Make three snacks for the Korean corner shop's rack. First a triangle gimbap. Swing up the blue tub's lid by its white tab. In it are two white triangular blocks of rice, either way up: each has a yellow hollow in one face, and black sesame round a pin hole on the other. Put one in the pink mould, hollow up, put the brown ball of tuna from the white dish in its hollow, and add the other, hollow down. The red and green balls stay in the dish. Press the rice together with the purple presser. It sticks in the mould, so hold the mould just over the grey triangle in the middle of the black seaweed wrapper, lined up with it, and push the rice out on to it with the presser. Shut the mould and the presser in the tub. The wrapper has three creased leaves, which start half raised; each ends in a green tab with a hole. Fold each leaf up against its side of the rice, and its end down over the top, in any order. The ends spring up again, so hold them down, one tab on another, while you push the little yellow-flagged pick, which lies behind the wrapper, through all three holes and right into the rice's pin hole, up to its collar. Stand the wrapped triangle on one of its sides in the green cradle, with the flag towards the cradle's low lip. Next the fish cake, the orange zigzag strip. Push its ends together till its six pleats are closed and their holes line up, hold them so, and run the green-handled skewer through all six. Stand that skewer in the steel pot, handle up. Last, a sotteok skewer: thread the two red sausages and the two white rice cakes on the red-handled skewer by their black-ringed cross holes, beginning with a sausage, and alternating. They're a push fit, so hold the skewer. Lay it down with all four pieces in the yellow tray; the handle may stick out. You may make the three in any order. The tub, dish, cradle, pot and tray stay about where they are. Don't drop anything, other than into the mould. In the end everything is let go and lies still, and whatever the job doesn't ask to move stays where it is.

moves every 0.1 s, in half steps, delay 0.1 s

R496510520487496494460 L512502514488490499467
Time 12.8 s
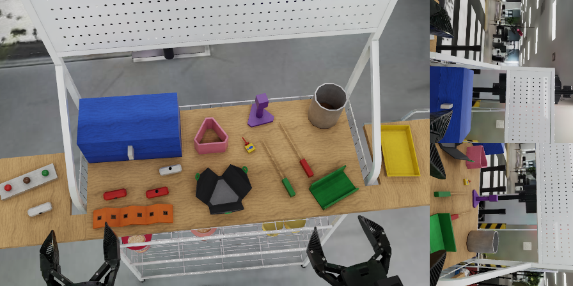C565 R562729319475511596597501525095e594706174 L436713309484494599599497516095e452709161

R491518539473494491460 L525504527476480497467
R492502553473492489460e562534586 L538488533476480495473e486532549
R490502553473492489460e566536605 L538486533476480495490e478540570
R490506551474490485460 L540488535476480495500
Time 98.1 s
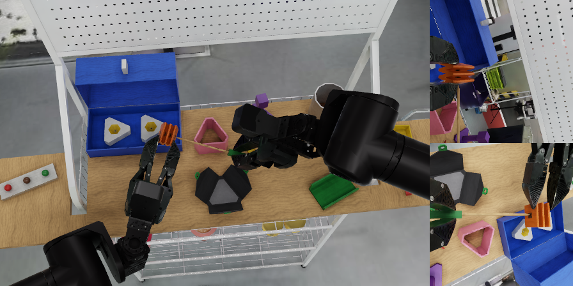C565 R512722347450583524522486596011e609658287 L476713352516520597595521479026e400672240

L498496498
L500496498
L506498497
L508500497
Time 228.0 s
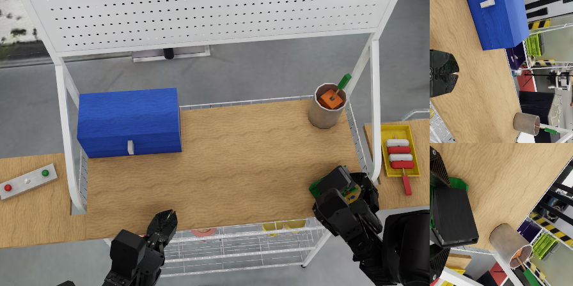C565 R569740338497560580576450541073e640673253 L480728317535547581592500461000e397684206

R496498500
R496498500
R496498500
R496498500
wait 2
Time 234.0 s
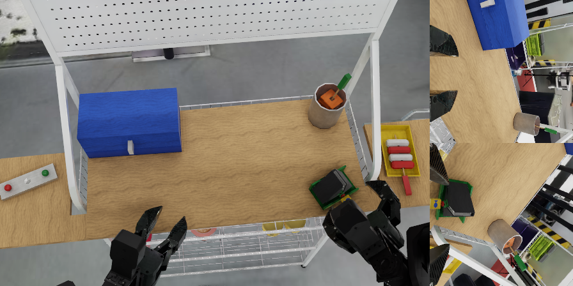C565 R569722326495562579575450544083e646662248 L480728317535547581592500461045e397684206

hold
hold
hold
hold
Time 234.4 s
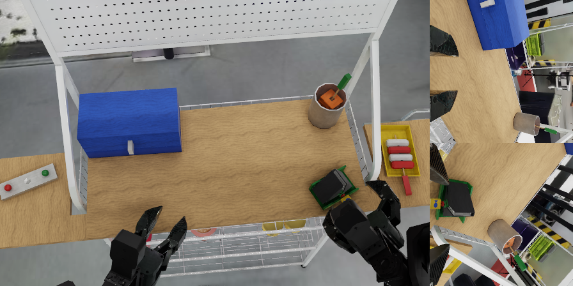C565 R569722326495562579575450544083e646662248 L480728317535547581592500461045e397684206

done
